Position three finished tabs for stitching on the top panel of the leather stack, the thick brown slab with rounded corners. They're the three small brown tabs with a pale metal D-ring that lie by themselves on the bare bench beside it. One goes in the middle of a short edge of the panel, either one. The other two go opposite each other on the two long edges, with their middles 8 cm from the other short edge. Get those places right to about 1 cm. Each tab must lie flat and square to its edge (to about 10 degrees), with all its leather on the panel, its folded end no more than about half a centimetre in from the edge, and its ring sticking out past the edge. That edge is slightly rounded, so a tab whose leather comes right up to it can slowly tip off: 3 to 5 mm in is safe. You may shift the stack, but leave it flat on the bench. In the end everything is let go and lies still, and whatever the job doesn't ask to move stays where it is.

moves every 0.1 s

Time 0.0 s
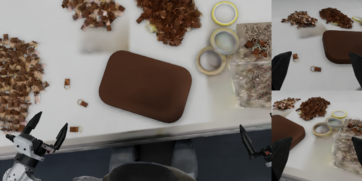C581 R565671255460525588592511538083e551677185 L430674257541526588591494459082e443682193

L498508510496498502488
L496516519492496504488
L493531535484491508480
L491540544479489510486e478496524
L489550552473487510479e474496537
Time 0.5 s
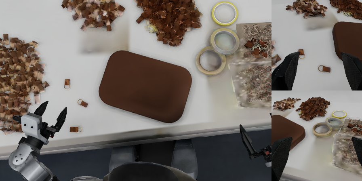C581 R565671255460525588592511538083e551677185 L428684270531544584595495468056e438681199

L488557553471485509486
L488561547470484508480
L488561539471485507486
L489553527475488506492
L490545519480489506500
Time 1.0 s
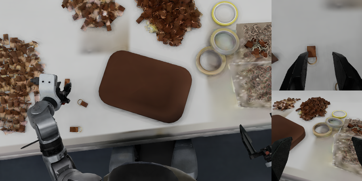C581 R565671255460525588592511538083e551677185 L426707290513575565599494487033e433680221

L492531510486493505500
L494520506491495504500
L495509503496497503500
L495501504499498503500
L497496504
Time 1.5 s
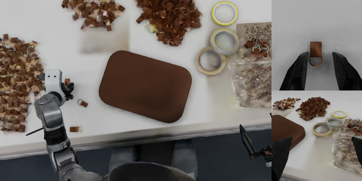C581 R565671255460525588592511538083e551677185 L425716291508583555600495493033e435680226

L497494505
L497494505502500503500
L497494505502500502500
L498494504
L499496503
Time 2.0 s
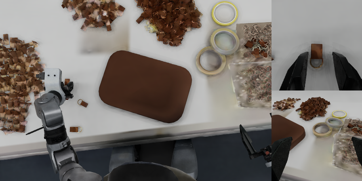C581 R565671255460525588592511538083e551677185 L424715292507583556600496493033e435680227

L498497502
L499499501
hold
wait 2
L499502500
L498504500
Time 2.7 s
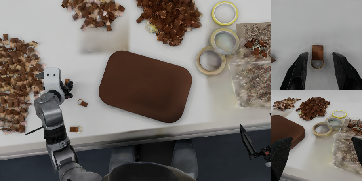C581 R565671255460525588592511538083e551677185 L424715292506582556600497493033e435679227

L498505500500499500500
L498506500
L499505500
L499506499
L500506499
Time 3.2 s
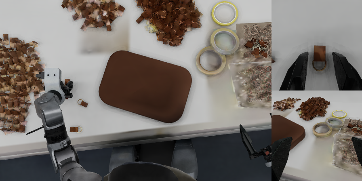C581 R565671255460525588592511538083e551677185 L423716293506582557600497494033e435680227

L500505499
L499505499
L499505498
L500505498
L501504499
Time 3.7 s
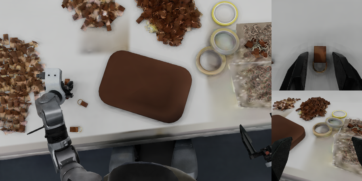C581 R565671255460525588592511538083e551677185 L423717293506582557600497494033e435680227

L500504498
L500505498
L500505498
L500506497
L501507497
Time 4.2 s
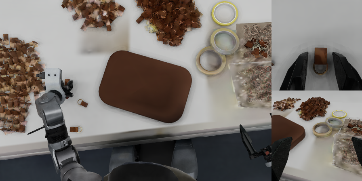C581 R565671255460525588592511538083e551677185 L423717293505581558600498493033e436680227

L501507496
L500500500500500500500
hold
hold
hold
L500502500500500500474
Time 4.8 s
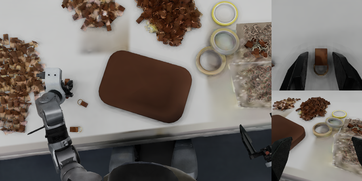C581 R565671255460525588592511538083e551677185 L423717294505581558600498493028e436680227

L500503500500500500474
L500502500500500500485
L501502499499500500491
L501502499499500499491
L501501499499500499491
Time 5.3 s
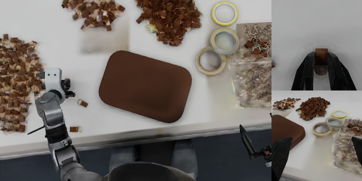C581 R565671255460525588592511538083e551677185 L423718294505581559600499493016e436680227

L501497499
L501492499
L506482499500503500490
L511473502501507500490
L525463503501512500490
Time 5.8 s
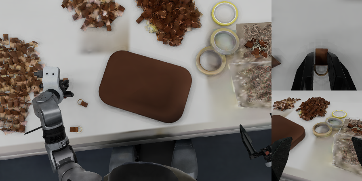C581 R565671255460525588592511538083e551677185 L423711293506581558600500490016e434678228

L537457502500515499490
L554455500499519498490
L559460498501524497490
L544476495498514498490
L548483491497512499490e478466505
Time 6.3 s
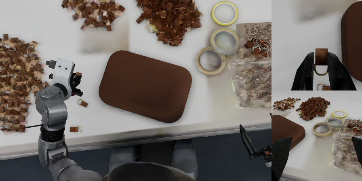C581 R565671255460525588592511538083e551677185 L441696294520580556594500465016e430672233

L559481489497512500490e482463512
L583483480496519497490e492473517
L599487472496524496490e502483521
L603499466497527495490
L597513463496527495490
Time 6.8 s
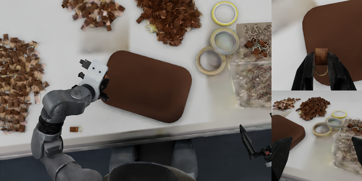C581 R565671255460525588592511538083e551677185 L469694288532582548582501443016e429666238

L576526467496522497490e519515509
L555530475498518499490e515513504
L539529483500513500490
L531525488500511499490
L519519493500507499490
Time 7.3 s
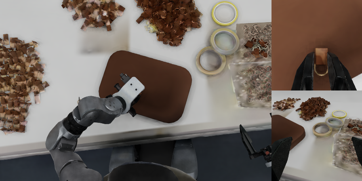C581 R565671255460525588592511538083e551677185 L489705278543583537567498426016e436672240

L512514496500505499490
L507507498e497497501
L505502499e497496501
L504499500
L505498499
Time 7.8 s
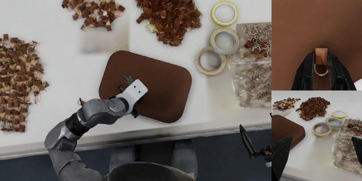C581 R565671255460525588592511538083e551677185 L491709277543583535564500423016e435672240

L504497500
L504497500
L503498500
L502498500
L501499500
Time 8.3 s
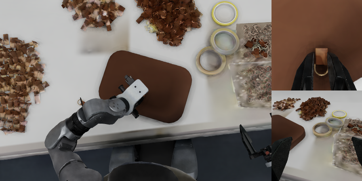C581 R565671255460525588592511538083e551677185 L492709277545583535564498423016e435672240

L501499501
hold
hold
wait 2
R492503502498494499494 L499502500
R483507505496488498494 L499504500
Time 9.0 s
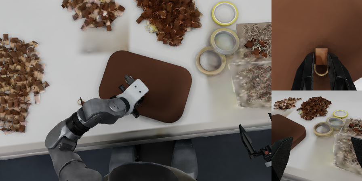C581 R564672256458526587591511541079e552677186 L492708277545582535564497423016e435672240

R470512508493479495491 L500503500501500500517
R461516511491473493494 L499503500500500501517
R453519512490467491491 L498502499500500501513
R448521513490464490494e532485522 L499502498
R446522512490462489491e533484530 L499497498
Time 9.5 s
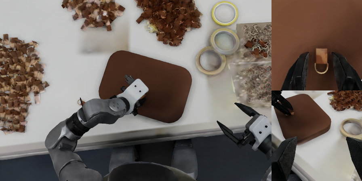C581 R548678260432541561570509571067e561674191 L492709277546582535564498423032e435672240

R446524512491463488493 L499493498e497493504
R446523512493463489490 L492491496498506502500e489483506
R449526511493464486494 L485491495497511503500
R450527510495464485491 L472496491495520505500
R451528508495464484494 L462499491495526507500
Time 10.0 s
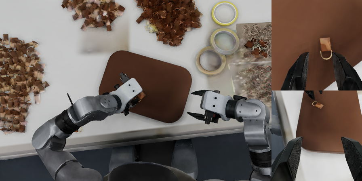C581 R522687267421561510517506598052e569669217 L485705276547585526552497415032e429663241

R452529508497464483491e487489567 L450501492496531510500
R453530508499463482493e476488567 L449502490496534510500
R454531508500463483490 L445504490497536512500
R454531509502463483494 L443505489497536513500
R461528511505467484491 L441508490499537513500
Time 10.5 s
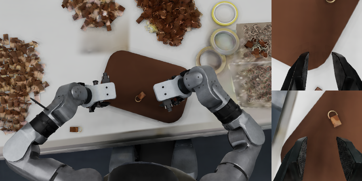C581 R499698270443577472463507593038e556665245 L463704272541591500507497400032e421648236

R466525513507469486494 L440510491500536513500
R474520512507475489500e455483528 L444514492502534512500
R479515512507479491500e459481522 L447518492502530512500
R488510509505487495500 L458520493502524510500
R489506506503491498500 L468521494501520509500
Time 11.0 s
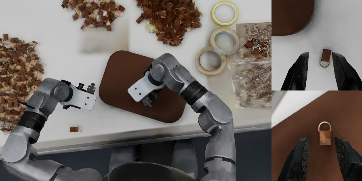C581 R489707272466586462436508576034e538661255 L443711270525596489462499407032e420648234

R494500506503496500500 L480518495500514507500
R496496506503497500500 L486515496500509505500e502511501
R498494507503499500500 L490509497500503503500e500508498
R497493507e498491504 L493503500
R496493506e498491504 L494499502
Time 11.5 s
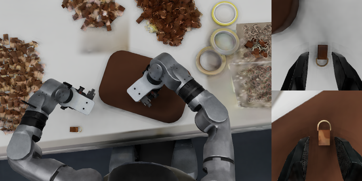C581 R489708273468587462434508574034e535660256 L440715268520597487452498412032e421651235

R496493504 L495500500
R498495503 L495501500
R499496503 L495501499
R499497502 L496501499
R499498501 L498500499
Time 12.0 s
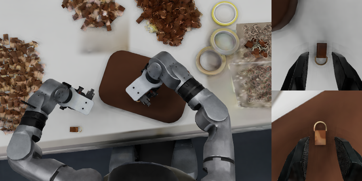C581 R488707274467587463433506574034e535659256 L439715268520597486452497412032e421651235

L498499500
hold
hold
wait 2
R501502499
R501505498
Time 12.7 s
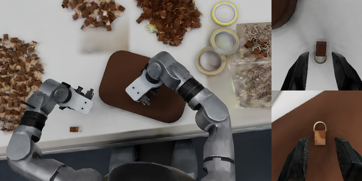C581 R488707274467587463433506574034e535659257 L439715268519597487453497412032e421651235

R501505498
R501507497
R501507497
R501507498
R501507499e498497501
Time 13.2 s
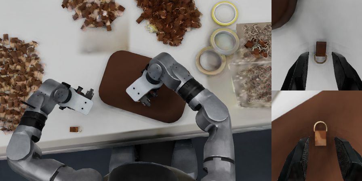C581 R488708274467587464434506575034e536659256 L439715268519597487453497412032e421651235

R501506498e498496502
R500505497
R500504499
R500503499
R500503499
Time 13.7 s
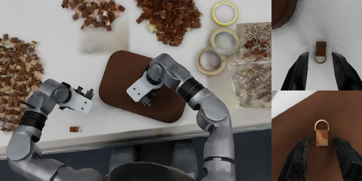C581 R489710273467587464434506575034e535658257 L439715268519597487453497412032e421651235

R499503499
R499504499
R500504499
R500504499
R500505498
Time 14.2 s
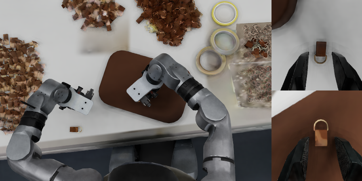C581 R488710274467587464434506575034e535658257 L439715268519597487453497412032e421651235

R500505498
R500505498e497498501
R500506498e497497501
R501506497
R500500500500500500500
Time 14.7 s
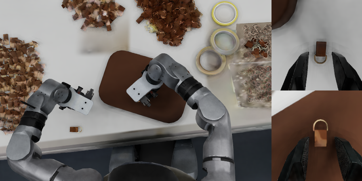C581 R488711274467587464433505574034e534657257 L439715268519597487453497412032e421651235

hold
hold
hold
hold
R500502500500500500473 L500505499
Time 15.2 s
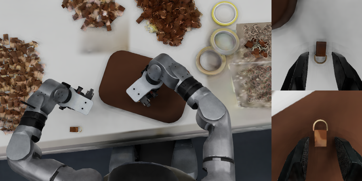C581 R488711273467587463433506574028e534657257 L439715268519597487453497412032e421651235

R500503500500500500473 L500509498500501500500
R500503501500501500485 L500510499
R500503500500500500491 L501509499
R500502499500500500491 L500507499500501500495
R500501499500500500491 L500506499500501500495
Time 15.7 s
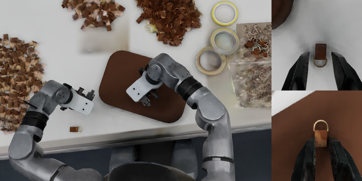C581 R488711274467587464433505574016e534657257 L439718268519597487452498412029e421652235

R501497500 L500504499
R501493500 L501504498
R505488495500495500490 L501503498499500500479
R506485490499490500490 L501504498499500500479
R513486479499482501490 L500504498499500500489
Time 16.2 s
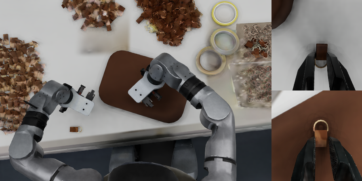C581 R490708272470587462429506570016e537656257 L439718268519597488452498412014e421653235

R517489471499476501490 L501504498499500500493
R522494467499473501490e520490499 L501503498499500500493
R522500464499472500490e516492499 L501503498499500500493
R520504469499476500490 L501502498
R514506475499480501490 L501501498
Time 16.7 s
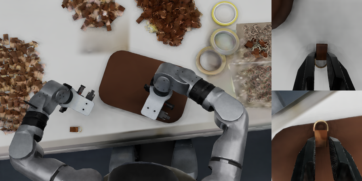C581 R500707259484587453409506541016e544653257 L439718268519597488452498412014e421652235

R509507485499486501490 L501496498
R507508491500490500490 L500491498
R504505496500495500490 L503484501
R502503498e497494503 L509478507500498499490
Re497492503 L519475519500496499490
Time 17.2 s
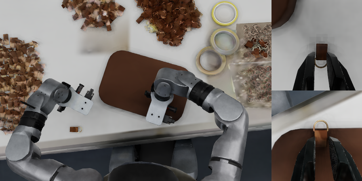C581 R502709257489587452405506531016e544653257 L439713269517598487453496412014e421651236

L526474527500494499490
R500500498 L535480535500492498490
L539485539500492498490
L537493539499492499490
L531497538499492501490
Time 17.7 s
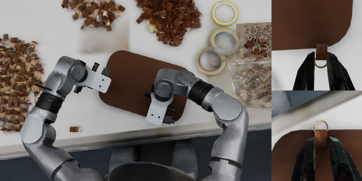C581 R502709256489587451405506531016e543652257 L456706284521597488460498408014e429653247

L521505529499493502490
Re498493502 L516508524500494502490
Re497493502 L508509515500496502490
L505508510
R501501498 L502504506
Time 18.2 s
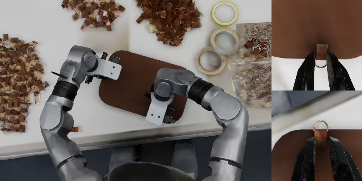C581 R502709256489587451405506531016e543651258 L461709291521597488467495406014e439655253

L502501504
L502498503
L503498503
L503498503
L503498503
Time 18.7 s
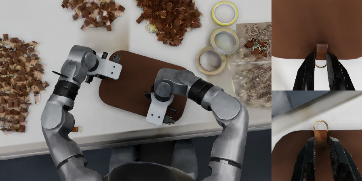C581 R502709256489586451405506531016e543651258 L461710292520597488467495406014e439655254

L502498502
L501499501
hold
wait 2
R501502501 L502501502
R502503502 L502502503
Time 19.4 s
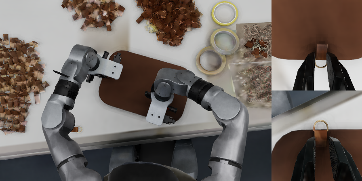C581 R502709256489587451405506531016e543650258 L462710293520597489466496406014e440655254

R502504502500501500490 L501504503500501500490
R502504500 L499503502
R501503499 L499502501
R501502499
R501502499
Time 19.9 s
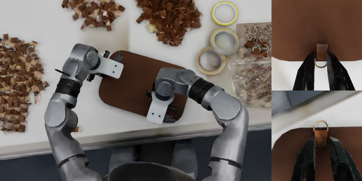C581 R502709257488587451405505532016e543651258 L462711293520597489465496406014e441656255

R500502498
R500502499
hold
hold
hold
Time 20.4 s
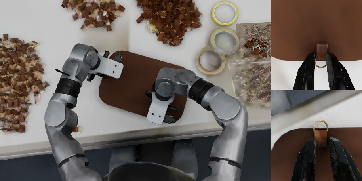C581 R502710256489586451405506532016e543651258 L462711293520597489465496406014e441656255

hold
R500500500500500500517 L500499500500499500519
R500499500500500500517 L500499500500500500519
R500499500500500500513 L500499500500500500515
hold
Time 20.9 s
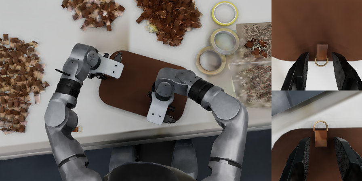C581 R502710256489586451405506532032e543651258 L462711293520597489465496406032e441655255

R500495501 L499495500
R500490501 L499490500
R505487502500507500500 L494488491500498498500
R508487504500513501500 L490489482499496495500
R515487507500522501500 L484491466497494490500e459489470
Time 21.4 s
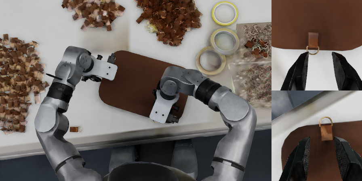C581 R506707258485587453409507541032e548648256 L457707290521597490469497405032e434653250

R518485510499527501500 L482493456497494487500e458486462
R524484512499533501500 L476497444496493485500
R526484513499536502500 L477501439496493484500
R528484513499538502500 L476499442498492482500
R528486512499538502500 L476499446500492482500
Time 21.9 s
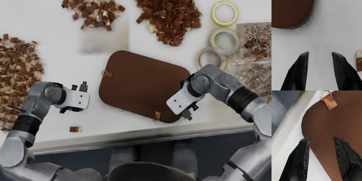C581 R518701264464587467441506581032e563641248 L442708265538591487482494402032e419646231

R528486513499538502500 L478503452501492482500
R529487513499538502500 L478506457502492484500
R530487514499538502500 L480510466502493488500
R531488514499538502500 L481512473502494491500
R529489514499535502500 L487512484501495494500
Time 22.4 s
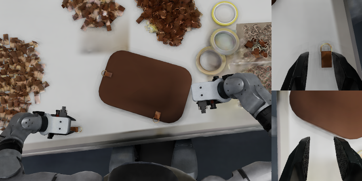C581 R532696271451587492494506600032e572635236 L434712249556582493490498401032e416645222

R527490513499533502500e510496478 L491512489500496496500
R521491510499527502500e507498482 L493507494499497499500
R518491510501523501500 L495504494
R511491509502515501500 L496502494
R509495505500511501500 L497502494
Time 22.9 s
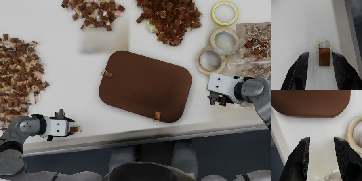C581 R540693276450586509528506596032e575633230 L433714248558581495491500400032e416648222

R504497502500506501500 L497501494
R503498501500504500500 L497501494
R502499501 L497501496
L498500498
L498500498
